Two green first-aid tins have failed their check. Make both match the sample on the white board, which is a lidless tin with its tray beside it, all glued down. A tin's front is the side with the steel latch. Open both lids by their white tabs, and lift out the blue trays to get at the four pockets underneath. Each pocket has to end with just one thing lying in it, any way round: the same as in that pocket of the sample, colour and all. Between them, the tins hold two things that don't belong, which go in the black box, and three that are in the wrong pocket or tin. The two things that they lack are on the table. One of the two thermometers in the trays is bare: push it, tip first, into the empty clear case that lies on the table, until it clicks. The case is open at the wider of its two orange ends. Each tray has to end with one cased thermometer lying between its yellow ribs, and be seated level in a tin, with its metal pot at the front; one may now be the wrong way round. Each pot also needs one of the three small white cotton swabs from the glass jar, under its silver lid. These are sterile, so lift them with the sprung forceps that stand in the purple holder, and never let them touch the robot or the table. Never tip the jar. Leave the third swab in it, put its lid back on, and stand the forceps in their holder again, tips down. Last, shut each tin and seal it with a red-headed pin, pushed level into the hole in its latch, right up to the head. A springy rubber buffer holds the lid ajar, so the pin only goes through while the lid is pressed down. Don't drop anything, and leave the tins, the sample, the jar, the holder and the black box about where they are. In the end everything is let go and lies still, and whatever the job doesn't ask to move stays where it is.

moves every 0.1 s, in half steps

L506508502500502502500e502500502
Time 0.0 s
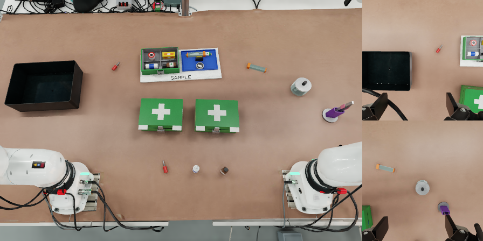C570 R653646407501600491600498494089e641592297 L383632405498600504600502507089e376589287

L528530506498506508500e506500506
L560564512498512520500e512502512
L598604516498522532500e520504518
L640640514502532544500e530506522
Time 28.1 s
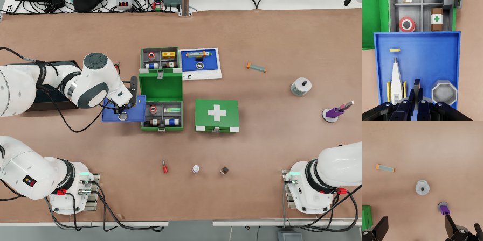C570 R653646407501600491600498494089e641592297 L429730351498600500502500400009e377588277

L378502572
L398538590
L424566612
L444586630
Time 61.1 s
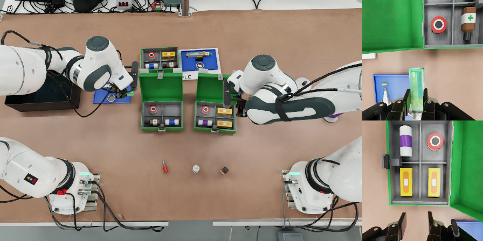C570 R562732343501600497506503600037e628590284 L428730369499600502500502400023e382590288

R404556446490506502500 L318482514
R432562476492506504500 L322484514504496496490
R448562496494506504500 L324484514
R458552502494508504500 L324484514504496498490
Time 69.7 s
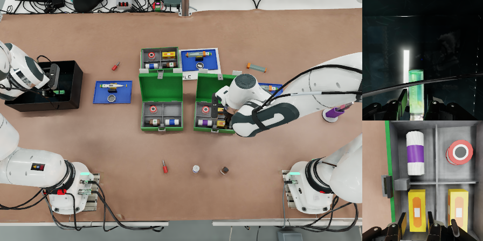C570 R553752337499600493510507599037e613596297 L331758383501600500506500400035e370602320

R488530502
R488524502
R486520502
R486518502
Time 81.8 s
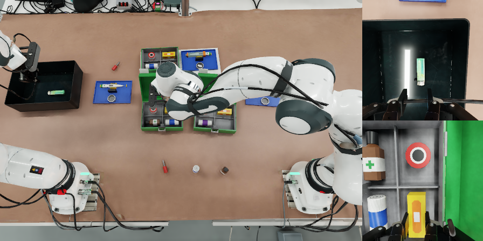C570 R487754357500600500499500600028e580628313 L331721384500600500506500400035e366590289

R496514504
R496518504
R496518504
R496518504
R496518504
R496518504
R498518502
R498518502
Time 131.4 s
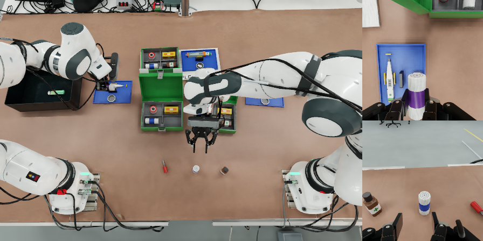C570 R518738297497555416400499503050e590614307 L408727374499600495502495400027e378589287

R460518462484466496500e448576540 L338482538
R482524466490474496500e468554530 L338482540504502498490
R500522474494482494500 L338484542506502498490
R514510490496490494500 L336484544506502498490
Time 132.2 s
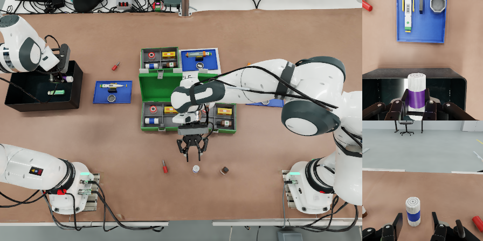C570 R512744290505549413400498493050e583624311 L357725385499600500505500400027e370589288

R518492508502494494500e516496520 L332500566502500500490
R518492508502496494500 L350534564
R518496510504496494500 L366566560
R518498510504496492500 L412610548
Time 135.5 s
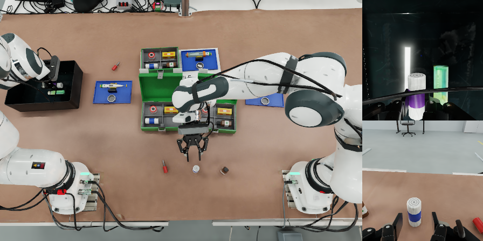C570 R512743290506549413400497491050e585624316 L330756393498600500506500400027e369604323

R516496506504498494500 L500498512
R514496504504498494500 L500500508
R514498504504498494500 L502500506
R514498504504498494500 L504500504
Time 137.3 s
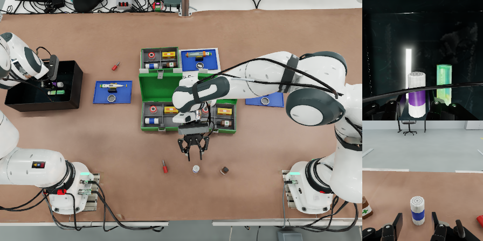C570 R514743291508550414400500490050e586624316 L329756395500600501505501400039e369605323

R504496500 L500496498
R504496500 L500496498
R504498498 L500496498
R506498498 L500496498
R506498498 L500496498
R506498498 L500496498
R504498498 L500496498
R504498498 L500496498
R504498498 L500496498
R504498498 L500496498
R504498498 L500496498
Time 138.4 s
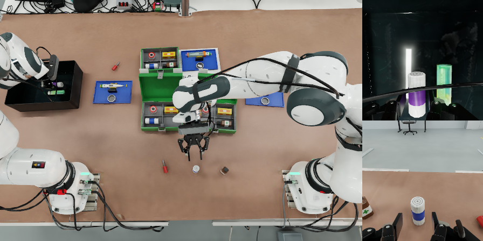C570 R514743291508550414400500490050e586624316 L329756395499600501505501400039e368605323

L500496498
hold
hold
hold
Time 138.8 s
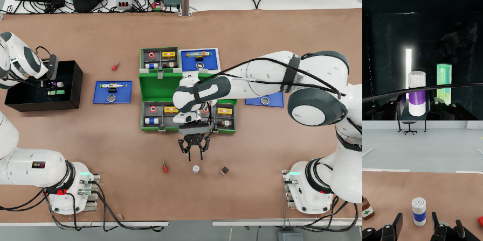C570 R514743290509550414400500490050e587623316 L329755395500600501505501400039e368605323

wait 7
R498506496
R500510492
R500512488
R500514484
R498514484
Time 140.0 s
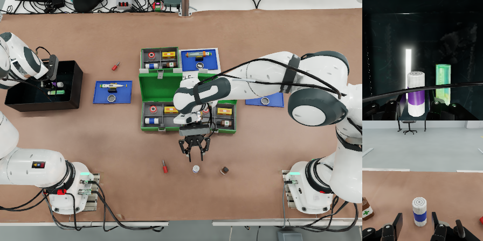C570 R515744290509550414400501490050e587623316 L329755394500600500505500400039e368604323

R496516482
R496516482
R496518482e498514512
R494520480e496516512
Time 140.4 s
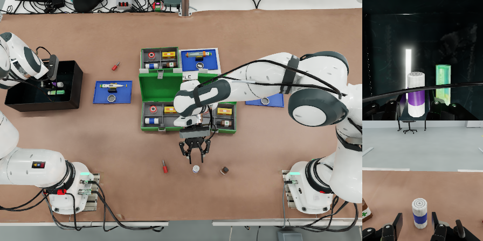C570 R515745287508551414400501491050e587623316 L329755394500600500505500400039e369604323

R496520482
R498522486
R500524488
R498526488
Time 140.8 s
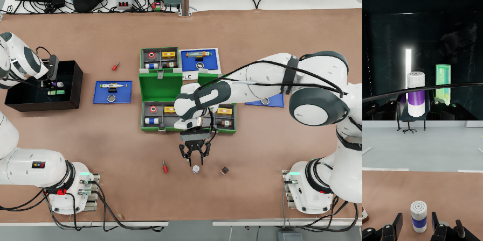C570 R515746285508551414400500491050e587623316 L329755394500600500505500400039e369604323

R498526486
R496524486
R496526486e494524518
R496526486e496524520
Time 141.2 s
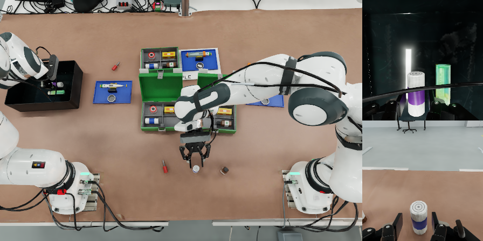C570 R515748283508551415400500491050e586624316 L329755394500600500505500400039e369604323

R496526484
R498526486
R498524488
R498520492
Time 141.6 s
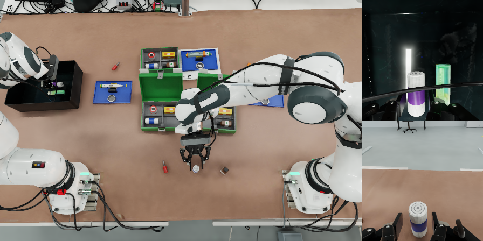C570 R515750281508551414400500491050e586625317 L329755394500600500505501400039e369604323

R498516494
R496514496
R496514498
R496514498
R496514498
R496514498
R496512498
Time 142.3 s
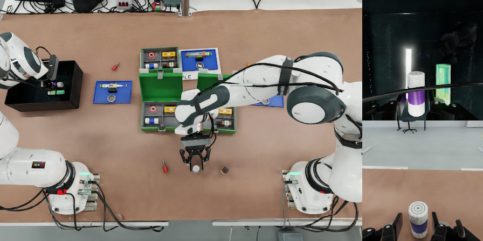C570 R516751281508551414400500491050e586625318 L329755394500600501505501400039e369604323

R496508500
R494504504
R492500506
R490498506
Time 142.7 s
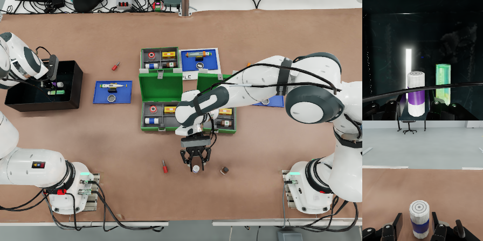C570 R516752280508550414400501491050e586626318 L329755394500600501505501400039e369604323

R490498506
R490498504
R492498504
R496500502
hold
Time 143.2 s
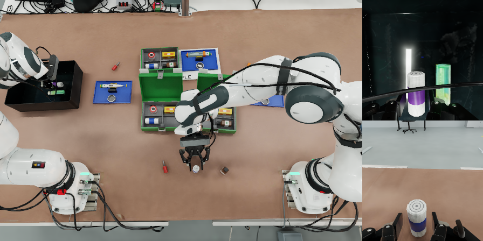C570 R515752281508551414400500491050e586627318 L329755394500600501505501400039e369604323

hold
hold
hold
hold
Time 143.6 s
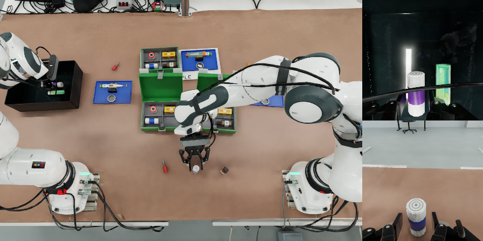C570 R515753281508551414400500491050e585627319 L329755394500600501505501400039e369604323

hold
R500496498
R502496498
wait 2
R502498498498498500460
R502498498498498500460
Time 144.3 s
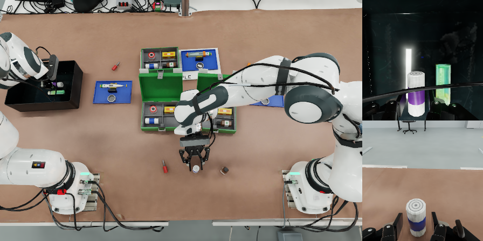C570 R515752281508550414400500490041e585627319 L329755394500600501505501400039e369604323

R500498500498500500460
R500498500500500500466
R500498500500500500473
R500498500500500500473
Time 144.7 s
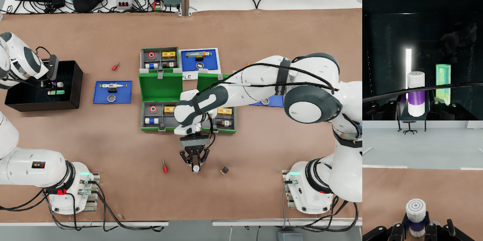C570 R515752281509550414400500490027e585627319 L329755394500600501505501400039e369604322

R500498500500500500473
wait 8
R500476500 L500482500
R500452500 L500464500
R502426504502502500490 L502432500
R504406508506506500490 L504404496
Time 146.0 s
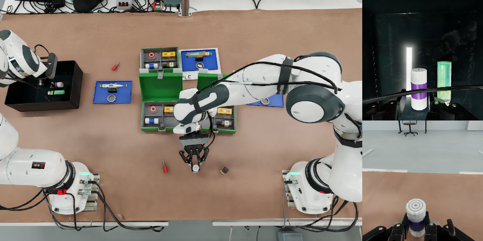C570 R514748281509549413401500490027e587625318 L328751395498600501505501400039e369602320

R510416530524524496490 L506386492
R518432548540540492490 L508378490
R526456558552554490490 L508376488
R536470564556562490490 L508380488
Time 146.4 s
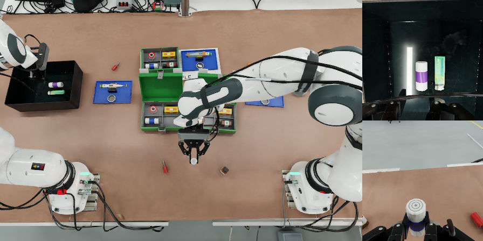C570 R512739289498563422400505506027e594613312 L328734395498600501505501400039e369596308

R542480566558564488490 L544406474
R544484568558564484490 L580430460500504496500
R542484570556564478490 L624464442498508496500
R536482570554564476490 L650488428498510496500
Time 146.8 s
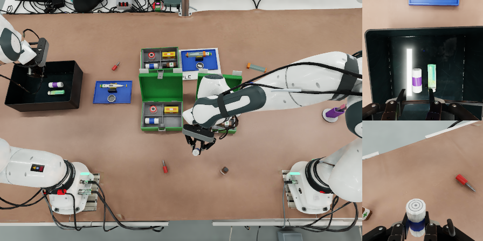C570 R515738300485582445408508538027e604601300 L339724391498600500504500400039e369591295

R536482572552562472490 L662500422500510496500
R536484576552560470490 L662504422502510498500
R536484578548560466490 L658502424504510498500
R532482578546560466490 L654500426504510498500
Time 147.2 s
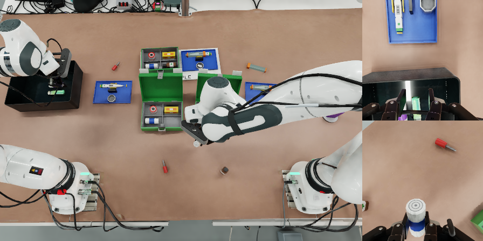C570 R519738311490595471426512566027e608597293 L364726379499600499498499400039e370589284

R530482578540560464490 L652498428504510498500
R526482576536560462490 L650498432504510498500
R520482576530560460490 L650498432504510498500
R516482576524560456490 L650500434502510500500
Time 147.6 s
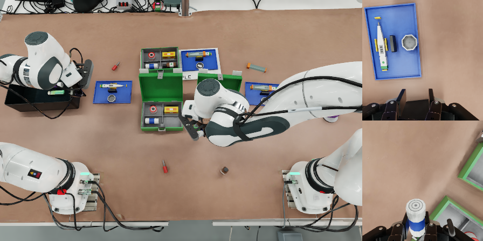C570 R525736322506599491452511587027e607597292 L388728368499600500493499400039e370588276

R508488576516558452490 L650500434502508500500
R502496578510558450490 L652500436502508498500
R498506580508558448490 L654500436502508496500
R496514582506558446490 L658502436502508496500
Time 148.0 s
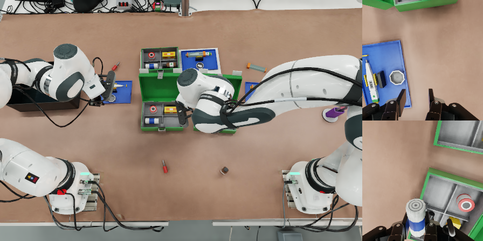C570 R528733331526596492481514597027e601601295 L407729358497600500488500401039e372588274

R492532570506548452490 L642500442500506494500
R488548558504538460490 L626500450500504494500
R484550536504522476490e432574540 L596502466498502494500
R482546518504510486490e454552526 L574504478
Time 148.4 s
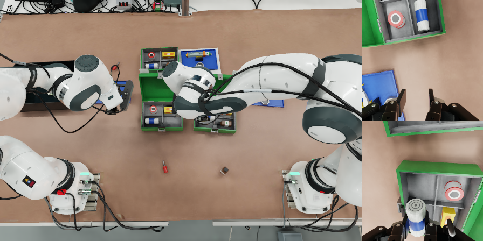C570 R529739340545588485507514599027e588613304 L427729348498600503483502401039e374588273

R484528506502504494490 L548504492496498496500
R488512500 L534504500496498496500
R490498500 L526504506494498496500
R492494500 L524502508494498496500
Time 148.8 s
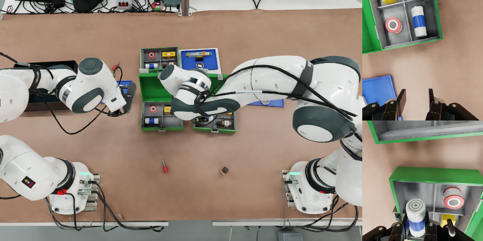C570 R529743341547587484509513599027e585617305 L429730347498600503483502402039e374588273

R492494500 L524502508496498496500
R492496498 L524502508496498496500
R494496498 L524502508496498496500
R494496498 L524502508496498496500
R494496498 L524502508496498496500
R494496498 L520502508
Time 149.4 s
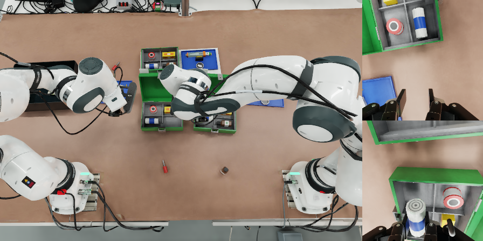C570 R529743341546587484509513599027e585617305 L430730347499600503484502401039e374588273

R494496498 L518500508
R494496498 L518500506
R496496500 L518500506
L516500506
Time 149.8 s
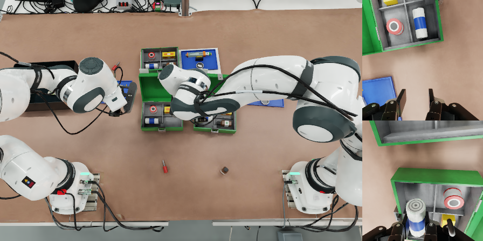C570 R528743341546587484509513599027e585617305 L430730347499600502484502401039e375588274

L516500506
L516500506
L516500506
L516500506
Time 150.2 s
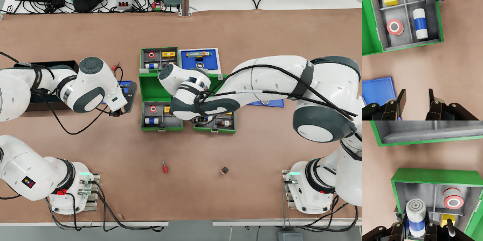C570 R528742341546587484509513599027e585617305 L430730347499600502484502401039e375588274

L514500506
L510500506
L504500504
hold
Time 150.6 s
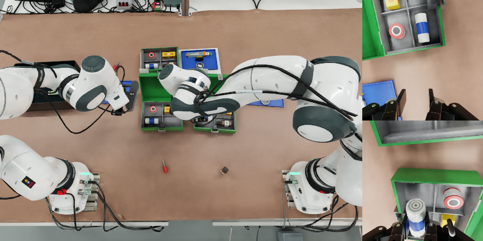C570 R528742341546587484509513599027e585617305 L432730348500600501484501401039e376588275

hold
L496498498
L496498498
L496498498
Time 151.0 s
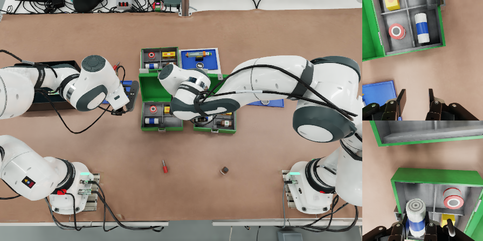C570 R528742341546587484509513599027e585617305 L433730348500600501484501401039e376588276

L496498498
L496498498
L496498498
L496498498
L496498500
L496498500
L496498500
L498498500
L498498500
R500506498 L498498500
R500512496 L498498500
R500518494 L498498500
R498520494 L498498500
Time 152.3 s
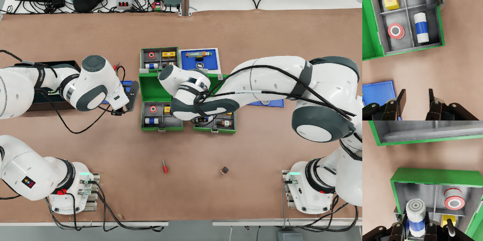C570 R528744340547587484509513599027e585618306 L432730348500600501484501401039e376588276

R496522494
R494524496
R492524496
R490526496
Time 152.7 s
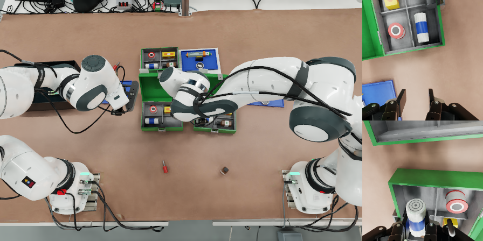C570 R529746340548586484509514599027e584619306 L432730348500600501484501401039e376588276

R490526496
R490526496
R490526498
R490526498
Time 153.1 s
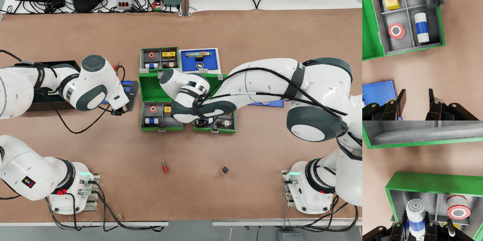C570 R529749340548586483509514599027e583620307 L432730348500600501484501401039e376588275

R490520498
R490514498
R490508500
R490504500504500504490
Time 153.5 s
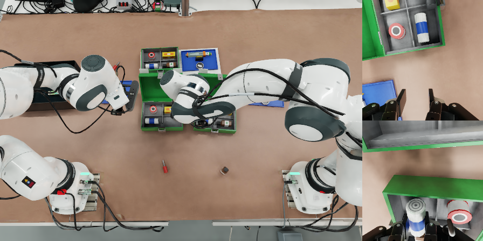C570 R528751340547587484509514599027e582621307 L432730348500600501484501401039e376588275

R492502498
R496502496
R498502496
R498502496
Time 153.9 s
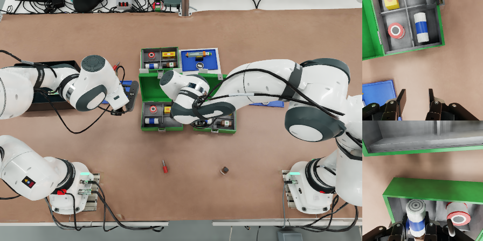C570 R528751340546587484509513599027e582621307 L432730348500600501484501401039e376588275

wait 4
R502506498
R504512498
R504518498
R504522498
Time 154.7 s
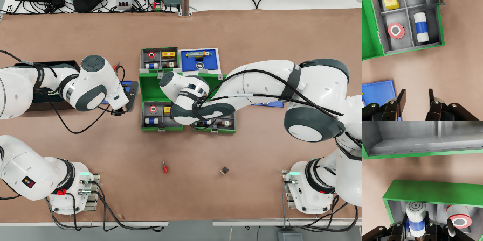C570 R527753340546587485509513599027e582621307 L432730348500600501484501401039e376588275

R504518498
R504516498
R502516500
R502514500
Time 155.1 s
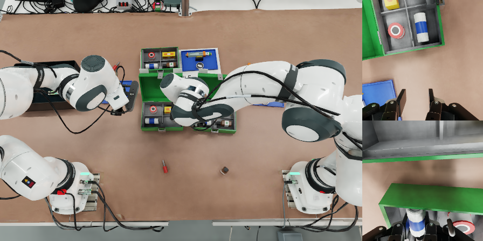C570 R528755339546587485509513599027e581622307 L432730348500600501484501401039e376588275

R502514500
R502512500
R502516500
R502516500
R502516500
R502516500
R502516500
R502514500
R502514500
R500500500
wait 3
R500500500500500500514
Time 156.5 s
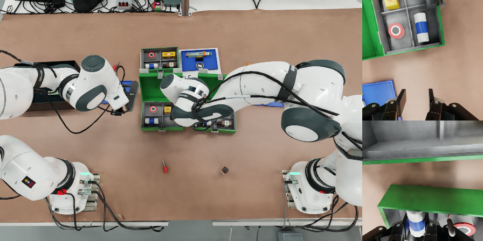C570 R527756339546587485509512599027e581623307 L432730348500600501484501401039e376588275

R500500500500500500507
R500500500500500500507
hold
hold
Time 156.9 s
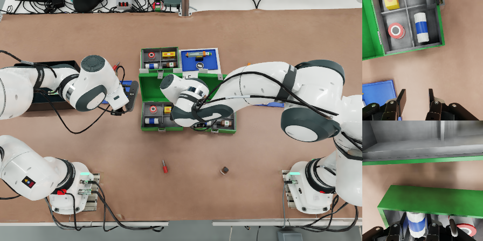C570 R528756339546587485508512599033e581623307 L432730348500600501484501401039e376588275

hold
hold
hold
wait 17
R494486502 L500500500500500500511
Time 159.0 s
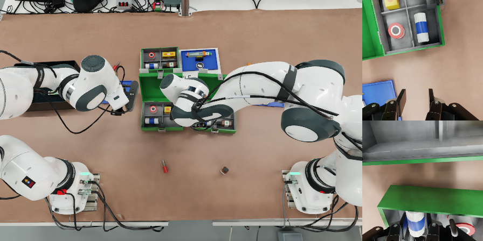C570 R527756340546588485508512599033e581623307 L432730348500600501484501401039e376588275

R486470506 L500500500500500500511
R480456508 L500500500500500500511
R476448510
R472438512
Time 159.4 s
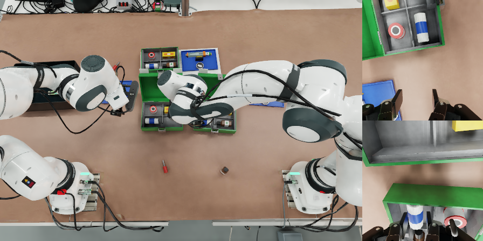C570 R524750341546588486508511599033e582622307 L432730348500600501484501401050e376588275

R468432514
R504428518498500504500
R538424522500500508500
R596432522502500514500 L538504464496506488500
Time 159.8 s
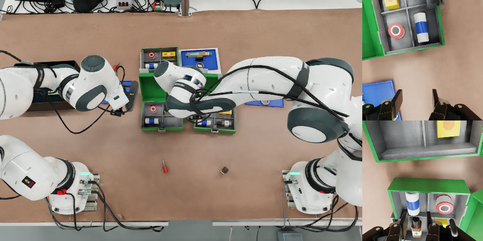C570 R523740345544589487509510599033e585618305 L433730348500600501484501401050e376588275

R644440520502500518500 L578508430492514476500
R674448520502500524500 L614512396490520464500
R690452520504498526500 L628512378490524460500
R690454522506498528500 L610510396492520466500
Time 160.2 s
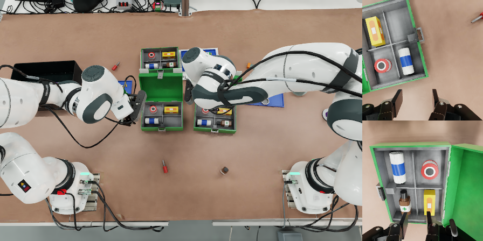C570 R544732352535593488510509599033e602603301 L449731334518598496474500403050e376588275

R686454524508498528500 L588508418492518474500
R678458532508496528500 L574506438492514478500
R672464540510496526500 L572508450492512480500
R662492550510496526500 L574514454492512482500
